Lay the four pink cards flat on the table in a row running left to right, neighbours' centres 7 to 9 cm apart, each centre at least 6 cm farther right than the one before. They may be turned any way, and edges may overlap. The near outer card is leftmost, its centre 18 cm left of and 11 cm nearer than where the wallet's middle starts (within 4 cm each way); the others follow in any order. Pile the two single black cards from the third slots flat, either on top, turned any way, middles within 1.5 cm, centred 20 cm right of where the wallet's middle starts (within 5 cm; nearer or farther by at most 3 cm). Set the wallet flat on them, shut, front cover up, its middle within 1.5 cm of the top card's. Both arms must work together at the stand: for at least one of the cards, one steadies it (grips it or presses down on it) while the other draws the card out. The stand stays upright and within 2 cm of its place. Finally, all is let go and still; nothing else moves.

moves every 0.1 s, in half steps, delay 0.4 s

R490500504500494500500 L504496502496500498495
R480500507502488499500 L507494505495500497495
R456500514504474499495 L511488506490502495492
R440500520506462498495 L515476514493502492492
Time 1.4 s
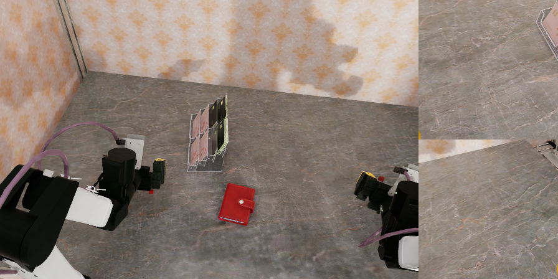C549 R607690389530532590592515464093 L454695408506546589599506490093

R422496526509452498492 L521462519492502488492
R409488529513444497492 L526456520488502486492
R403482531516440497492 L530456519483504483492
R401478536517440498492 L533458516480504483492
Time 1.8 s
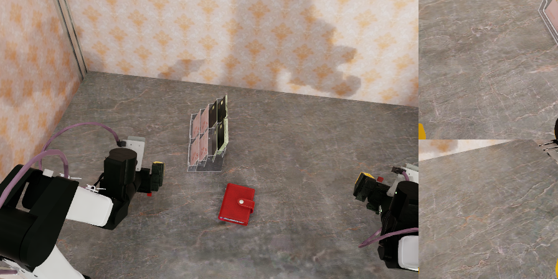C549 R604692389524533591594515470089 L454697408505551586599507490082

R400472537520438499492 L533466511476504481492
R401462541523438499492 L532470507474504483492
R401458541524438497492 L532470507473506481492
R399460540524438497492 L534472505473506481492
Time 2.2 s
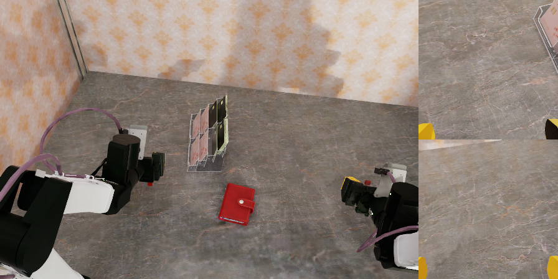C549 R592695392500534594598516494077 L457692412508556583599501490071

R400466537523438499492 L534480505471506482492
R401472533521438497492 L534488505469506482492
R401476530521438497492 L534500505467504484492
R400478526520438499492 L532502504466504482492
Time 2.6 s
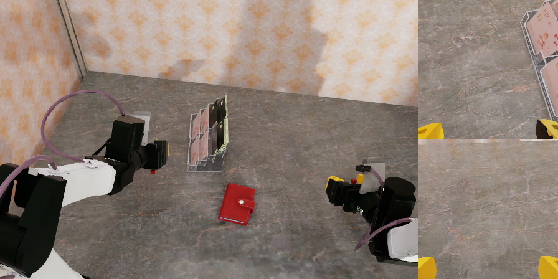C549 R579694397474529592596517521065 L461687414514563576599493488059

R399486524520438499492 L530502503467504484492
R402492521518438500492 L531502505467504484495
R402500519516438500492 L529502506469504482492
R404504515513438499494 L528504505469504482493
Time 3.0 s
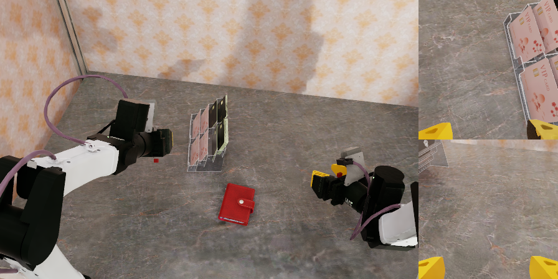C549 R566694402450524583587515547054 L466685417520571568598485488047

R404510512510438499493 L525504505469502482500
R404516509507436499495 L527504506469502482500
R406524505506438498495 L527504506469502482495
R409528502504438499500 L525504505469502482495
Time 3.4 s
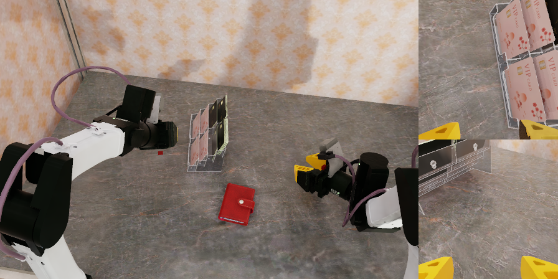C549 R553694407429518568571511570043 L471685419526577558597477488036

R409530499503438500495 L523504502467502484500
R411532498500438500500 L523504502470502484500
R414532495499440498494 L518504500471502485500
R418532491497440500500 L516504497475502487500
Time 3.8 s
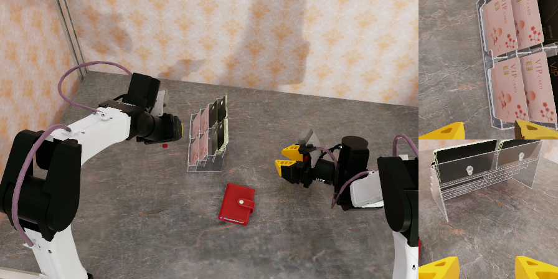C549 R540695411413516547549504587036 L475685421532582548595469490031

R433532484494450500500 L512504495477502488500
R449532478490458501500 L512502495480502489500
R471530470487472501500 L507500496484500490500
R485524471487480503500 L505500496488500492500
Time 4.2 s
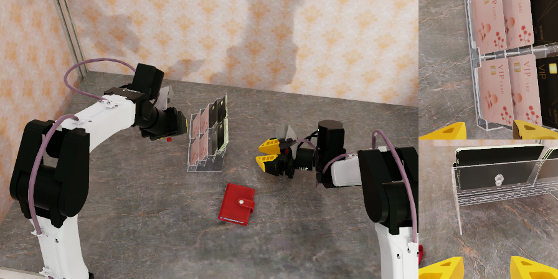C549 R527697416404515523523498597029 L478686423536585539593463493031

R492518473487486503500 L502500496490500495500
R492512478490490504500 L500498497492500497500
R491508484491492505500 L502498499493500495500
R491506487491492505500 L500498500493498495500
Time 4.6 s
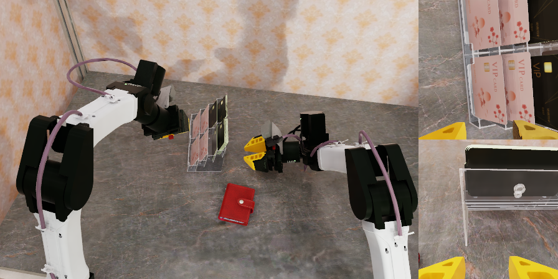C549 R522700415402517510510497599029 L479686423539585534592461494031

R492508488493492504500 L500500500493498495500
R494506490494494502500
R495500494
R497496497
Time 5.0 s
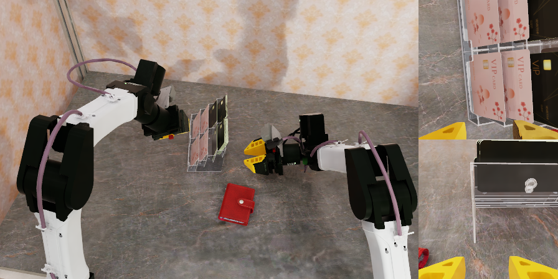C549 R522701414402516508508499600029 L479686422540586533591460494031

hold
R500496503
R500496503
R500498503
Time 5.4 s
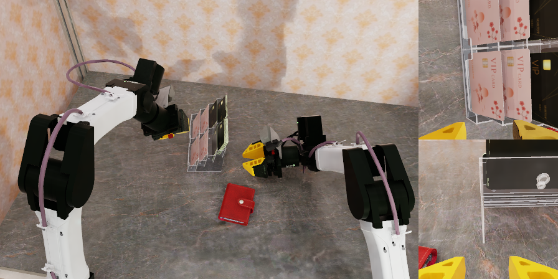C549 R521702412401516505505502600029 L479686422541586531591458496031

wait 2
R484500500 L507508508
R469504501500498500500 L513518512503498500500
R445506500 L527534519
R435510501502498499500 L535540522504496499500
R437512504 L536538527507496499500
R452512512 L538532523508496501500
R466510519502508496500 L533526519511496501500
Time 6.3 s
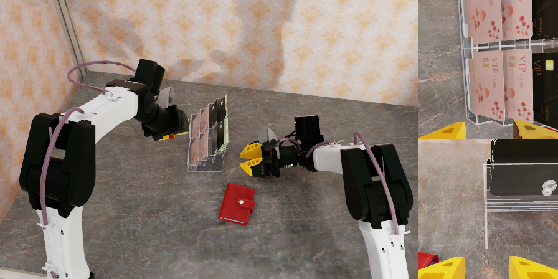C549 R517701412401515502502502600029 L480688423540587530591458498031

R477508522503508497500 L527524516510496502500
R486508523503510497500 L520520514510498502500
R490508519502510499495 L516524510508498503500
R493508517500508497495 L514526507507498505500
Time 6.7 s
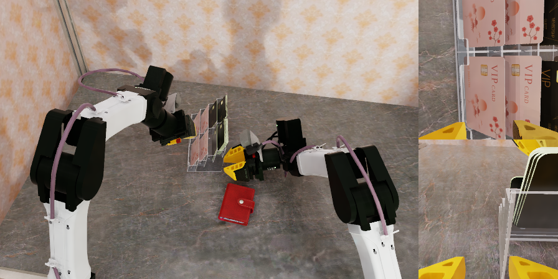C549 R507702409401515498498502600029 L484694424541586529590457500031

R495508515500508497495 L514528504505500503500
R495510515502508496500 L510526502505500503500
R498510515502508496492 L510528502504500505500
R499510514502508496492 L510530499504500505500
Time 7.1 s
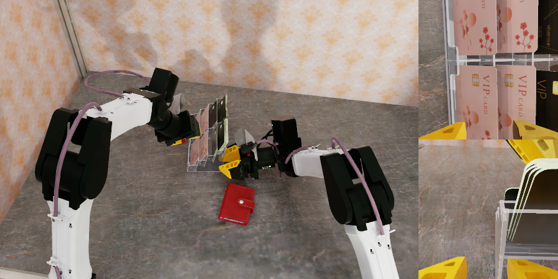C549 R505702410401514498499502600025 L487695426541586531590456500031

R499510514500508497492 L511528498504500505500
R501512513500508497493 L510524499505500503500
R499510511500508497494 L507520499505500503500
R501506507500506497495 L504520499504498505500
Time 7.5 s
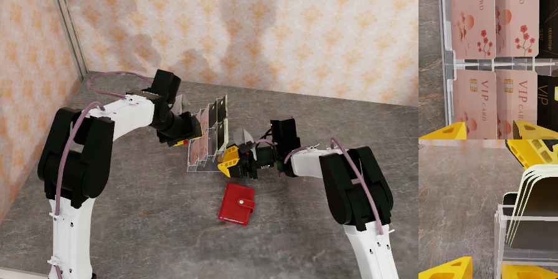C549 R504702410401514498499502600016 L488697426542585531590456500031

R501502504 L503520497504498505500
L503518497504500505500
L505516496
L503506500
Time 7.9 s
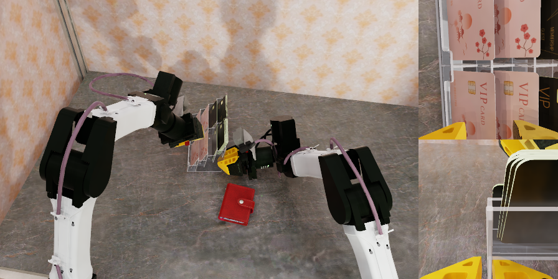C549 R504703412401516502502502600004 L488698427542585531590456499031

hold
R500502500503500500496
hold
hold
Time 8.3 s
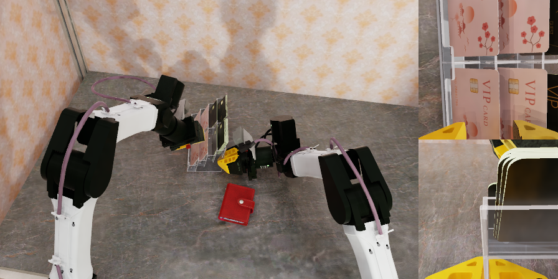C549 R504703412401516502502502600003 L489700426540586532591458499031

R500500500503500500506
hold
hold
hold
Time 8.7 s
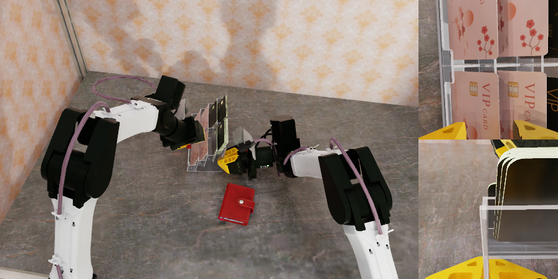C549 R504703412401516502502503600002 L489700426540585533591458499031

hold
hold
L503508497
L506514498
L507518499500502500500
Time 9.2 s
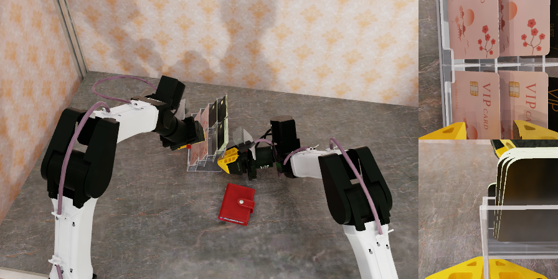C549 R504703412401516502502502600002 L489700426540585533591458499031

L508516501
L507518502
L505520503
L504518505
L504514505
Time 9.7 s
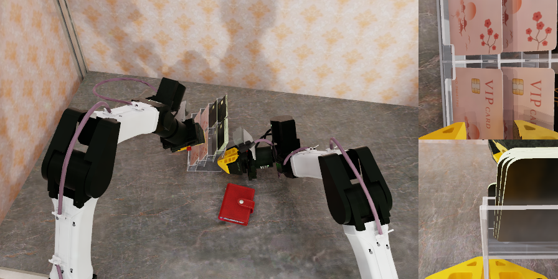C549 R504703412401516502502502600002 L489702426540586532591458499031

L504508505
L504504505
L504502505
L503504503
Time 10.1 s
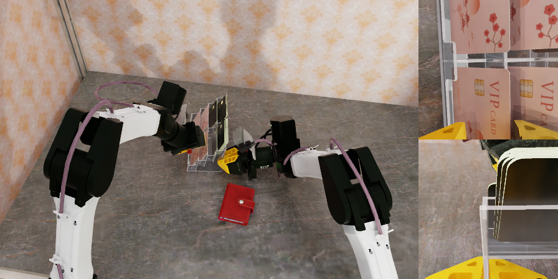C549 R504703412401516502502502600002 L489705425540586532591458499031

L503504503
L503504503
hold
hold
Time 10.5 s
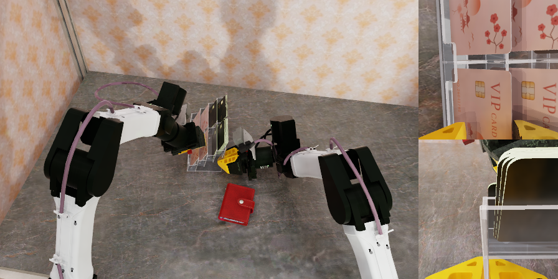C549 R504703412401516502502502600002 L489705426540586533591458499031

hold
hold
hold
L494496500
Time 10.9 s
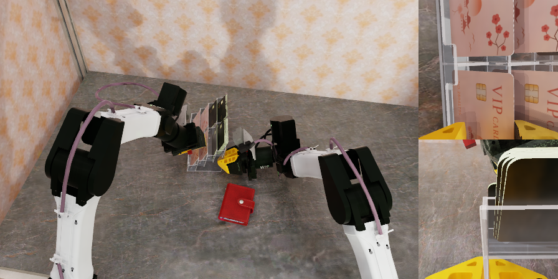C549 R504703412401516502502501600002 L489705426540586533591458499031

L487496498
L483494499502502499495
L477492498502502499495
L479486500
L476486500502500506495
L473484500501500513495
L467484499500498521492
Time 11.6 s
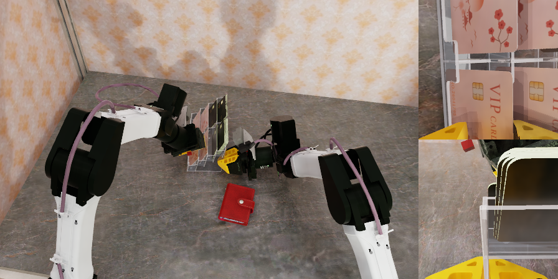C549 R504703412401516502502501600002 L489706425541586532591458498027

L465484499499496530493
L465484499499494538492
L468488496499494541493
L473490494498496531495
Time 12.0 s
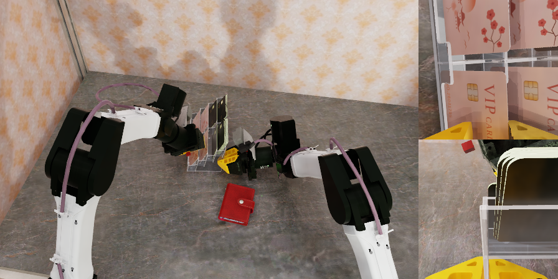C549 R504703412401516502502501600002 L490706426542585532590458495020

L482496492497500521500
L482500492495500515500
L482498494495498510500
L486496496495498510500
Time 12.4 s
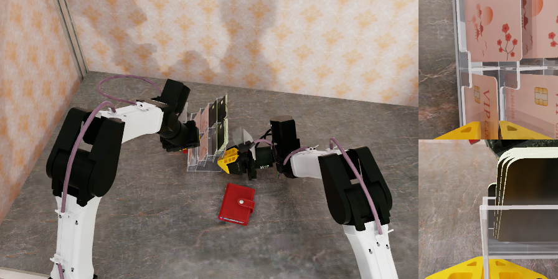C549 R504703412401516502502501600002 L487704427528589535596471497010

L486496496497500508500
L489496496497500505500
L493496498
L496496498
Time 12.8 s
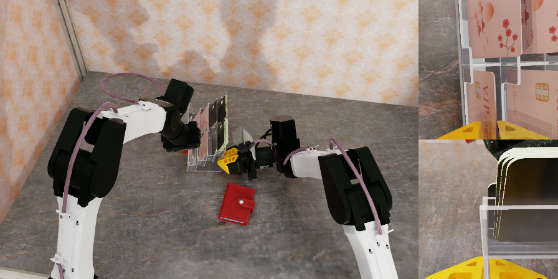C549 R504703412401516502502501600002 L486704426525591534597474497010

L498496501
hold
hold
hold
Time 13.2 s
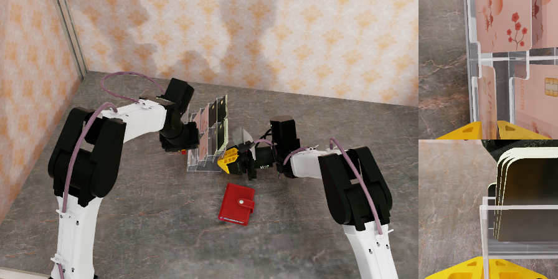C549 R504703412401516502502501600002 L485704425522592533597477497010

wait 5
L501498502500500500495
L501498502500500500495
L501498502500500500495
hold
hold
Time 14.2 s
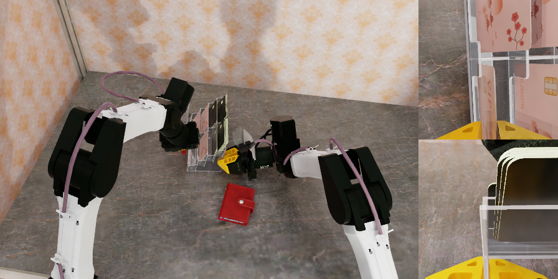C549 R504703412401516502502501600002 L485704425522592533597477497005

hold
hold
L499496498500500500506
L497492497
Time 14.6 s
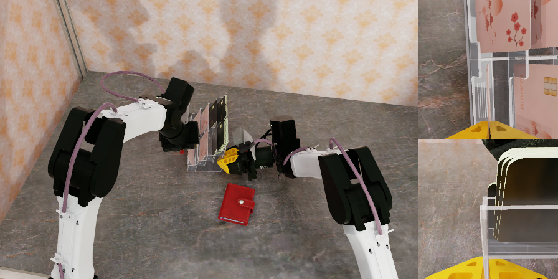C549 R504703412401516502502501600002 L485703426522592533597477497000

L495480497
L493470495
L490454498
L487440498
L485434498
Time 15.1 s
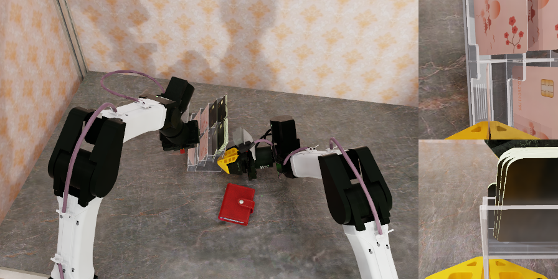C549 R504703412401516502502501600002 L485703426522592533597477497000

L482432497
L482440494
L486450496
L489458496
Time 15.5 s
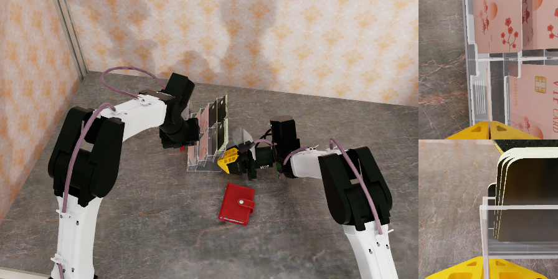C549 R504703412401516502502501600002 L485700426522592531598478497000

L493462498
L492462499506500498500
L493462501506500498500
L494464502507498496500
